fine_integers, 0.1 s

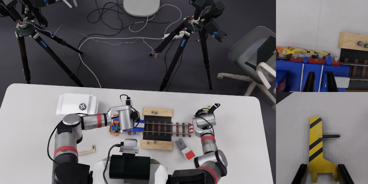R 412 -449 24, 35 -31 -88, -65 -76 0, 49. L 366 33 117, 26 -7 -96, 10 -99 10, 16. Camera 46 -34 1358, 37 2 -93, 5 -100 -1
41239,-44862,2425,27119,-10092,6758,4880,36599,3302,11696,30254,1698,3921,1598

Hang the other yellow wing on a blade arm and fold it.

41167,-44926,4595,27127,-10051,6751,596,33068,2107,13884,27884,6271,3016,1612
